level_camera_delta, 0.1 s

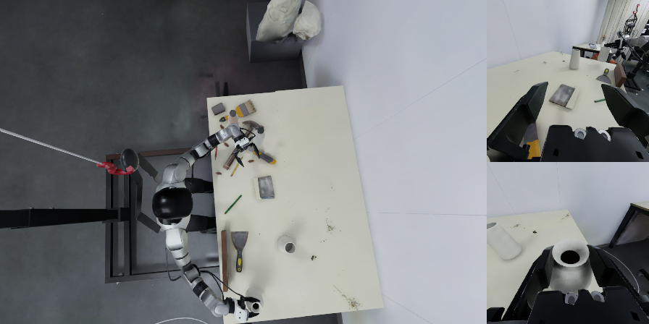R 72 1191 -417, 96 26 -10, -11 4 -99, 45. L 47 1190 228, 49 7 -87, -87 -6 -50, 82. Camera 1360, 1 98 19, 100 -1 0

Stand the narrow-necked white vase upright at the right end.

R490493458496516497455 L500500500
